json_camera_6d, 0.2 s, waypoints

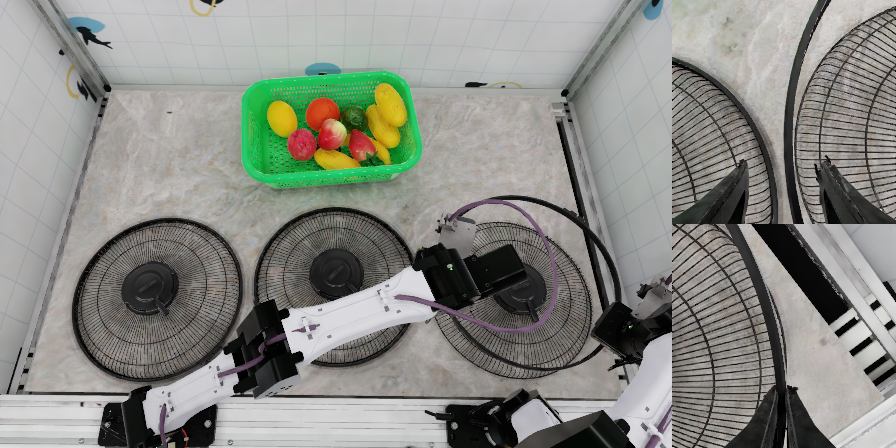R 471 190 752, 17 19 97, 77 58 -25, 4. L 183 71 793, 11 -14 98, 97 24 -7, 37. Camera 857, 0 -42 -91
{"right": {"position": [0.471, 0.190, 0.752], "rotation": [0.611, -0.790, 0.046, 0.772, 0.583, -0.254], "gripper": 0.004}, "left": {"position": [0.183, 0.071, 0.793], "rotation": [0.226, -0.961, -0.159, 0.968, 0.239, -0.071], "gripper": 0.037}}

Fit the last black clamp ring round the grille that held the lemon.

{"right": {"position": [0.471, 0.190, 0.752], "rotation": [0.611, -0.790, 0.046, 0.772, 0.583, -0.254], "gripper": 0.000}, "left": {"position": [0.188, 0.066, 0.810], "rotation": [0.226, -0.960, -0.167, 0.965, 0.244, -0.095], "gripper": 0.038}}
